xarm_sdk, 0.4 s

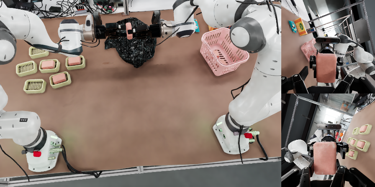R 485 -4 303, -6 100 1, 37 4 -93, 54. L 505 15 306, -2 -100 -3, -33 -2 94, 84. Camera -288 -18 1116, 45 -2 -90, -8 -100 -2
right.set_servo_cartesian([484.8, -4.3, 303.2, -89.2, -21.7, 3.3])
right.set_gripper_position(509)
left.set_servo_cartesian([504.9, 14.6, 306.1, 91.7, -19.2, -1.4])
left.set_gripper_position(783)

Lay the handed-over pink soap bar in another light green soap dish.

right.set_servo_cartesian([494.8, -2.1, 294.8, -89.5, -20.3, 1.9])
right.set_gripper_position(128)
left.set_servo_cartesian([525.3, 6.4, 307.1, 89.9, -19.5, 2.3])
left.set_gripper_position(779)
